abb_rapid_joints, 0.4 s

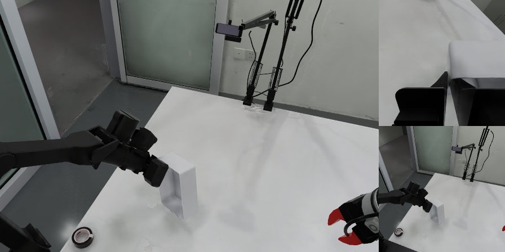R joints -22 79 49 -14 16 -6, 330 -187 149, 53 -52 -67, -48 -83 27, 1. Camera -195 -447 809, 72 25 -65, 35 -94 3
MoveAbsJ [-22.2,78.8,48.5,-14.4,16.3,-5.7], vmax, fine, tool0;
g_MoveTo 1.1;

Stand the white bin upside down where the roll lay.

MoveAbsJ [-23.8,79.5,40.6,4.9,16.1,-4.3], vmax, fine, tool0;
g_MoveTo 0.0;
